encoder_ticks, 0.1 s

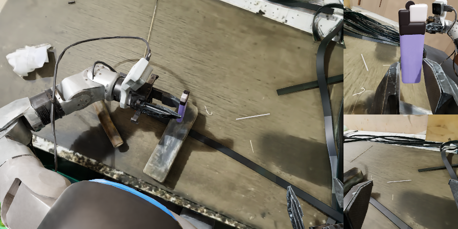R joints 12 -16 -63 -35 23 45 83, 189 -252 150, 83 53 -16, 52 -85 -12, 82. L joints -28 59 -42 -6 -72 2 -57, 230 25 124, 3 -100 7, -93 0 37, 21. Camera 111 -12 675, 19 8 -98, 39 -92 0
2190,1870,1336,1652,2314,2554,2987,82,1729,2724,1575,1980,1231,2068,1403,21

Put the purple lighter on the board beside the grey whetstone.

2106,1845,1486,1717,2352,2534,2981,82,1729,2724,1575,1980,1231,2068,1403,0
